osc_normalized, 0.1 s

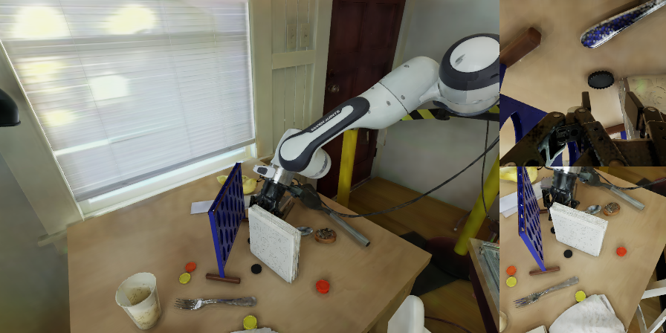R 715 -19 46, 24 53 -81, -91 42 2, 40. Camera 429 522 601, 42 -78 -47, -89 -45 -7

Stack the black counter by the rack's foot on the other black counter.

[-0.002, 0.012, -0.017, 0.000, 0.000, 0.000, 0.08]
